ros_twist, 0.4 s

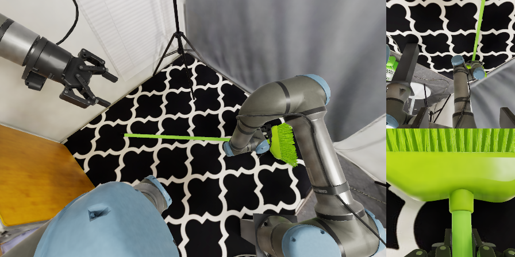R 519 -391 63, 1 -52 -86, -100 -1 0, 23. L 360 262 782, 0 -63 -78, 100 0 0, 79. Camera 78 15 1176, 42 4 -91, 6 -100 -2

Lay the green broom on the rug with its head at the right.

right_twist: {linear: {x: -0.002, y: -0.001, z: -0.046}, angular: {x: 0.00, y: 0.00, z: 0.00}}
right_gripper: {position: 0.000}
left_twist: {linear: {x: 0.000, y: 0.000, z: 0.000}, angular: {x: 0.00, y: 0.00, z: 0.00}}
left_gripper: {position: 0.079}
